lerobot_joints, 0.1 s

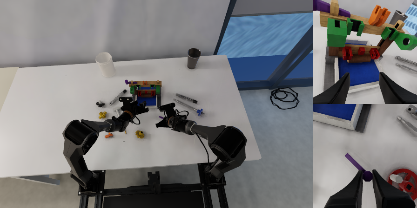R joints 46 93 -41 -38 21 61, 284 -105 65, 48 13 -87, 25 -97 0, 16. L joints -36 107 -42 -10 -34 -17, 389 47 89, 78 -42 -46, -30 -90 32, 50. Camera -124 -39 979, 49 0 -87, -5 -100 -3
{"right_j1.pos": 45.5, "right_j2.pos": 92.6, "right_j3.pos": -41.3, "right_j4.pos": -37.8, "right_j5.pos": 20.6, "right_j6.pos": 61.4, "right_grip.pos": 16, "left_j1.pos": -36.0, "left_j2.pos": 106.6, "left_j3.pos": -42.2, "left_j4.pos": -10.0, "left_j5.pos": -33.9, "left_j6.pos": -17.2, "left_grip.pos": 50}

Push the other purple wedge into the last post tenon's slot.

{"right_j1.pos": 45.5, "right_j2.pos": 92.2, "right_j3.pos": -41.4, "right_j4.pos": -37.9, "right_j5.pos": 20.8, "right_j6.pos": 61.4, "right_grip.pos": 0, "left_j1.pos": -36.0, "left_j2.pos": 106.6, "left_j3.pos": -42.2, "left_j4.pos": -10.0, "left_j5.pos": -33.9, "left_j6.pos": -17.2, "left_grip.pos": 50}
